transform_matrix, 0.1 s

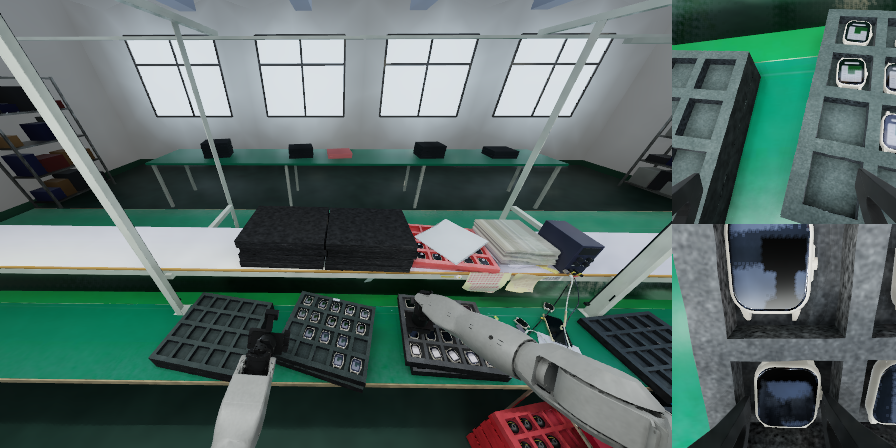R 655 -273 80, 6 -1 -100, -15 -99 0, 42. L 589 292 191, 76 10 -64, 0 -99 -16, 89. Base. Camera 151 58 955, 84 0 -55, 0 -100 0
right matrix: 0.987 -0.148 0.064 0.655 -0.148 -0.989 -0.005 -0.273 0.064 -0.004 -0.998 0.080; gripper: 0.042
left matrix: 0.645 -0.003 0.765 0.589 -0.126 -0.987 0.103 0.292 0.754 -0.163 -0.636 0.191; gripper: 0.089
base: 0.000 0.000 0.000

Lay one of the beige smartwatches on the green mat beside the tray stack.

right matrix: 0.987 -0.147 0.064 0.655 -0.147 -0.989 -0.005 -0.270 0.064 -0.005 -0.998 0.080; gripper: 0.043
left matrix: 0.644 -0.002 0.765 0.588 -0.126 -0.987 0.103 0.292 0.754 -0.163 -0.636 0.190
